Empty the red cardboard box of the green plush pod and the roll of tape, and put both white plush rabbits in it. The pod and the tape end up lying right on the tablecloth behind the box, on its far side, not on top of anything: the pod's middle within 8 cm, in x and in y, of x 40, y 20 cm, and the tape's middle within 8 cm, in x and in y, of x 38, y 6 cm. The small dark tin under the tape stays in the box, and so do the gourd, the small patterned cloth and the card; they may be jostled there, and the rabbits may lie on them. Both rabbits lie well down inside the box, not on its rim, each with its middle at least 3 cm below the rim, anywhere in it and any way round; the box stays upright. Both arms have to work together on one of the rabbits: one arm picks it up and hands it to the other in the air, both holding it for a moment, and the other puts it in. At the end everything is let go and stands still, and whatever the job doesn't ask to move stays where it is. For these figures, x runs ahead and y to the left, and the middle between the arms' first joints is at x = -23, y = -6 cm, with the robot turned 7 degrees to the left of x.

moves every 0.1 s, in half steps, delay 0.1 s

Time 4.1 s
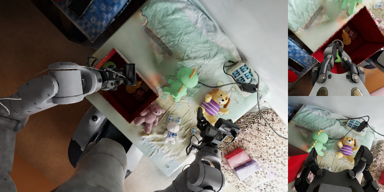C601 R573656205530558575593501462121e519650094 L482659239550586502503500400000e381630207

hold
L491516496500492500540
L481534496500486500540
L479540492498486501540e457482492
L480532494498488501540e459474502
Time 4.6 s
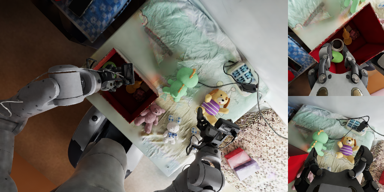C601 R573656205530558575593501462121e519650094 L479664239551586506512500401041e378629205

L485518495499496503540
L495508496500500500531
L501502497500500500515
L499502498500500500505
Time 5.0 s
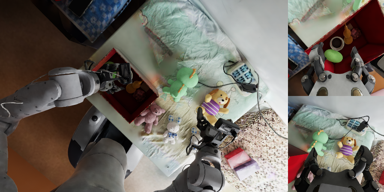C601 R573656205530558575593501462121e519650094 L478666238550586506513500401084e374627205

hold
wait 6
L504536502500490500500
L509572504500482500500
L508594495497482502500
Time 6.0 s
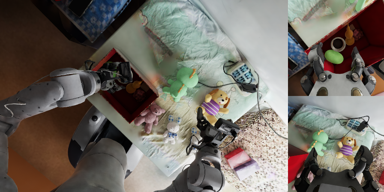C601 R573656205530558575593501462121e519650094 L479672240550586511520501402085e375629203

L510592496497484502500
L510576496498488501500
L510562496498492501500
L508542497498494501500
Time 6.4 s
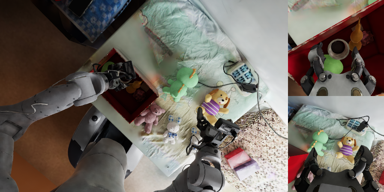C601 R573656205530558575593501462121e519650094 L481687240549586515528501404085e378633198

L505532497
L503520498498498501460
L501514497498498501460
L502506499500498500460
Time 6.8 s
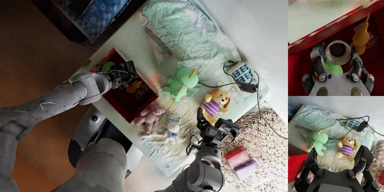C601 R573656205530558575593501462121e519650094 L482691240548586516530501405066e379634197

L501504497500498500460
L501504497498500501460
L500504496498500501460
L498504497
